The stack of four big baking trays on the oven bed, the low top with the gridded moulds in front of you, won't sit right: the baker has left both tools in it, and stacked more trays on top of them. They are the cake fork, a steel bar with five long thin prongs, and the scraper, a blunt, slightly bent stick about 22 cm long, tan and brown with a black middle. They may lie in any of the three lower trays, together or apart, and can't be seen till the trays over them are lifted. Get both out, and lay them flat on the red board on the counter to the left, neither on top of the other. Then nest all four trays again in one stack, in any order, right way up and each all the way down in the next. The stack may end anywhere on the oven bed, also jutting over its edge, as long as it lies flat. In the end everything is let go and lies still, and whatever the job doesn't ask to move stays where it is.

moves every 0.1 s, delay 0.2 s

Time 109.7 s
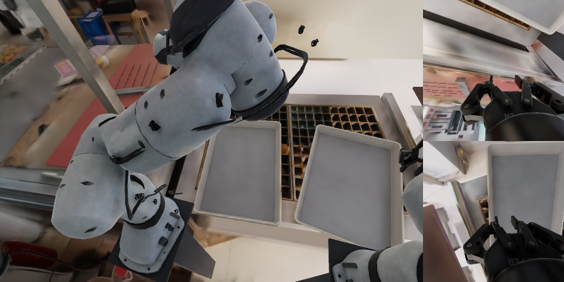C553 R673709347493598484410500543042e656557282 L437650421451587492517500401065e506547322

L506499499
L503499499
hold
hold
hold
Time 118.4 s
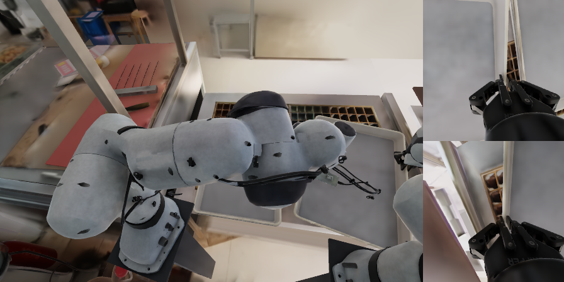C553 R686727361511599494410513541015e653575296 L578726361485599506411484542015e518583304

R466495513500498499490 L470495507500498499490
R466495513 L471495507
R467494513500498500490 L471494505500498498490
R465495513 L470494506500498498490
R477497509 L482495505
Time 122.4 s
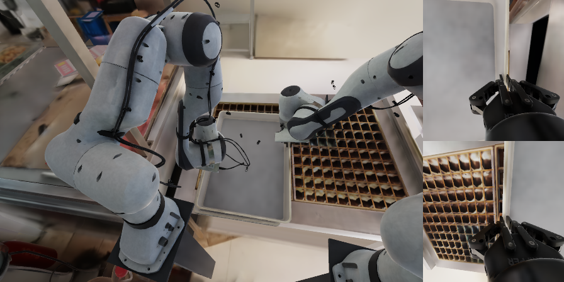C553 R571724400513599497403514520014e607576333 L466723376486599502403486520014e474558367

R481510509 L485512503
R492510506 L495513504
R495514505 L499514502
R494509505 L498508500
R494504506 L498504502
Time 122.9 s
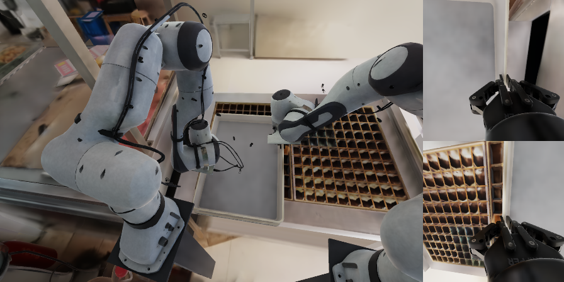C553 R565731402514599496403514519014e602583335 L460730377486599502403486519014e468565372

R497502505 L501504502
R497505503 L501507500
R497506503 L500506500
R496503504 L500504501
R497503504 L500504501
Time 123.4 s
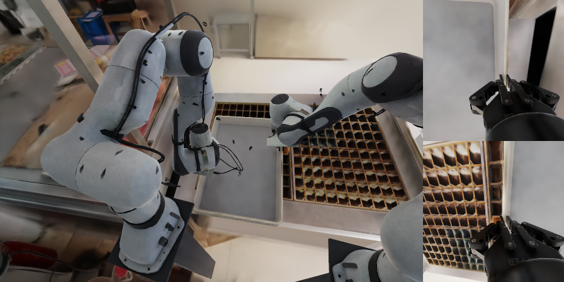C553 R564735402514599496403514519014e601588335 L459734377486599502403485519014e468570373

R497503503 L501504500
R497501503 L501502501e505500498
R497498503 Le505497497
R497497503 L501497500
R497497503 L501496500
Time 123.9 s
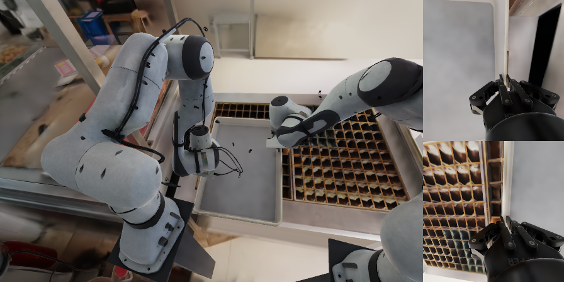C553 R564738402514599497403514519014e600590335 L459737377486599502403485519014e468573373

R497497503 L501496500
R497498502 L501497500
R498498501 L501497499
R498498501 L501497499
R498498501 L501497499
R498498501 L501497499
R498498501 L501497499
R498498501 L501497499
R498498501 L501497500
R498498501 L501498500
R498499501 L501498500
R498499501 L501498499
R498499501 L501498499
R498499501 L501498499
R498499501 L501498499
R498499501500500500528 L501498499500500500528
R498499501500500500528 L501498500500500500528
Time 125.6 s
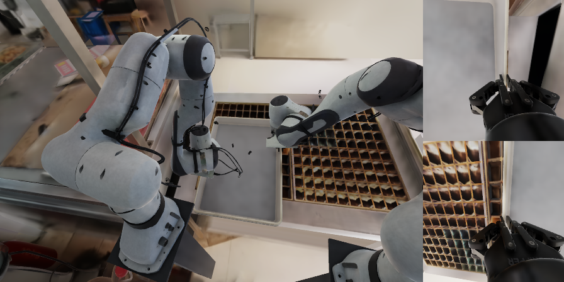C553 R564737403514599497403514518014e600590335 L459737377486599503403485519014e469573373

R498499501500500500528 L501498500500500500528
R504501500500500500519 L496500498499499500518
R506502499500500500509 L495501498499499500509
R503501500 L498501500
hold
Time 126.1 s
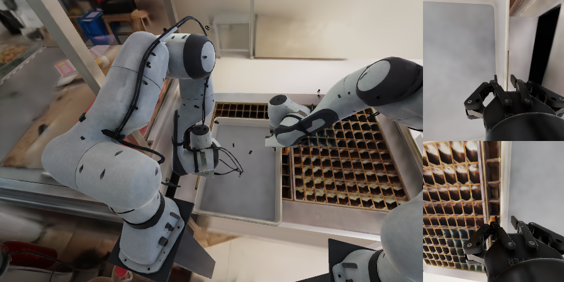C553 R563737403513599497403513519042e599590335 L460736377486599502403486519043e469572373

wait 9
R500495500 L500495500
R500490500 L500490500
R500476499 L500475500
R501465497 L500465499
R501455497 L500455498
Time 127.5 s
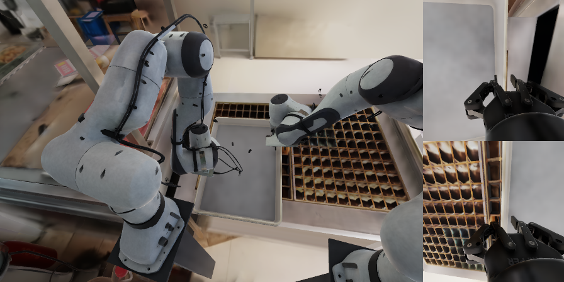C553 R563734404513599498403513518042e601587335 L459734377486599502403486519043e468568372

R501452496 L500452498
R500455496 L500454498
R500459496 L499457498
R500471496 L498470498
R500481496 L498479498
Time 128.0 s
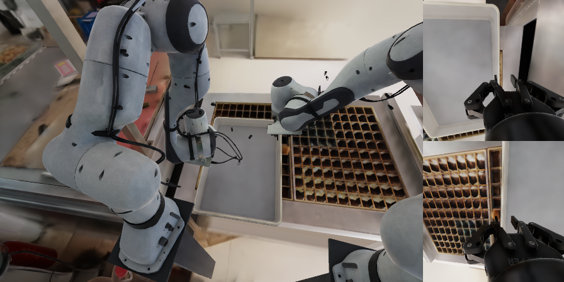C553 R563713404513599498403513518042e605571333 L460712378487599502403487519043e468548365

R500492496 L499492499
R501498497 L499497499
R501500498
hold
hold
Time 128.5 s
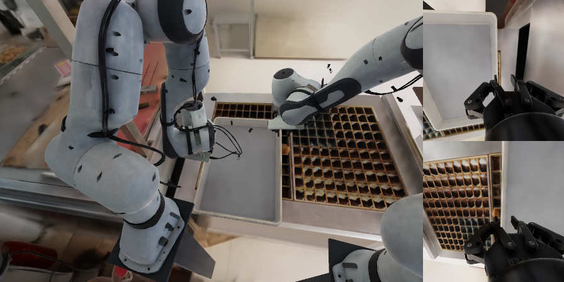C553 R563706404513599497403513518042e606565332 L459705377486599502403486519043e469539359

hold
hold
hold
hold
hold
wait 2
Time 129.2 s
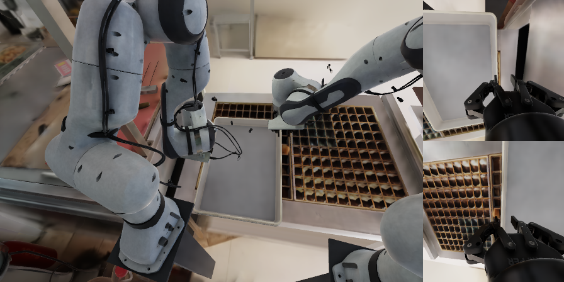C553 R563706403513599497403513518042e606565332 L459705377486599502403486519043e470539359

hold
hold
hold
hold
hold
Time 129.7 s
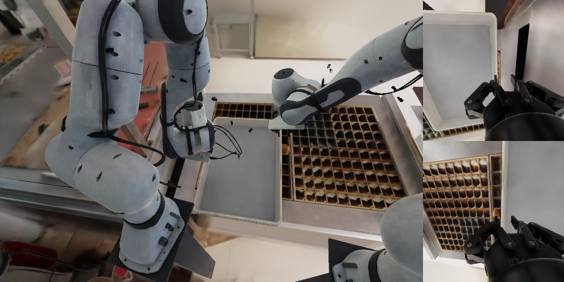C553 R563706403513599497403513518042e606564332 L459705377486599502403486519043e470539359

hold
hold
hold
hold
